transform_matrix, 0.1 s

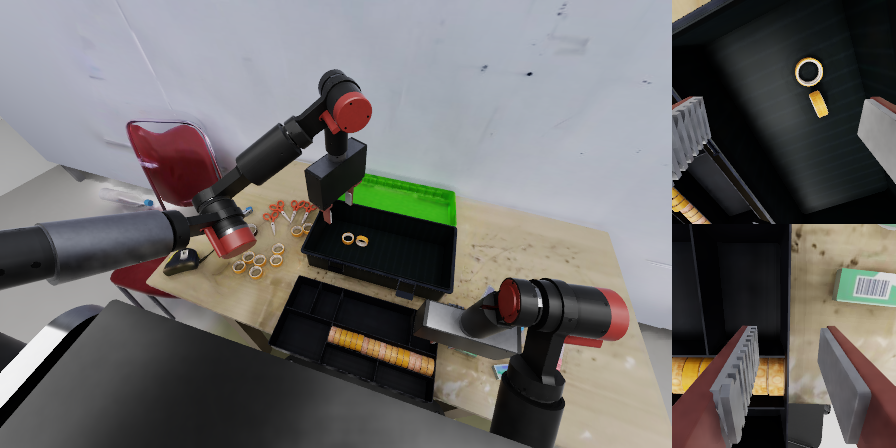R 318 -131 83, 14 0 -99, 0 -100 0, 29. L 527 153 164, 2 -1 -100, 91 -42 2, 70. Base. Head 18 52. Camera 106 18 660, 59 20 -78, 30 -95 -1
right matrix: 0.990 -0.004 0.142 0.318 -0.003 -1.000 -0.005 -0.131 0.142 0.004 -0.990 0.083; gripper: 0.029
left matrix: 0.419 0.908 0.015 0.527 0.908 -0.419 -0.009 0.153 -0.002 0.018 -1.000 0.164; gripper: 0.070
base: 0.000 0.000 0.000
head: 0.314 0.908

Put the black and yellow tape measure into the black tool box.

right gripper: 0.028
left matrix: 0.462 0.887 0.025 0.532 0.887 -0.462 -0.015 0.163 -0.002 0.029 -1.000 0.159
head: 0.314 0.906
